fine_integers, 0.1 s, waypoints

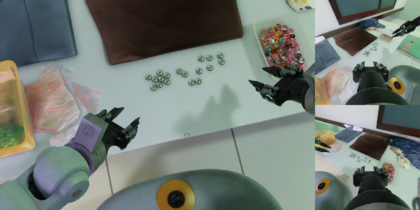R 409 -246 124, 58 34 -74, 50 -87 0, 43. L 387 65 117, 46 -48 -75, -70 -71 2, 42. Camera 96 66 1229, 26 -6 -96, -22 -97 0
40915,-24551,12381,-26744,-7172,-10240,4267,38714,6462,11736,24939,-10161,9372,4198

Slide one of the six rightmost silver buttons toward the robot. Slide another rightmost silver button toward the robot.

41920,-24343,11798,-26850,-6863,-10802,3861,39740,4569,11204,24781,-10835,9028,3876
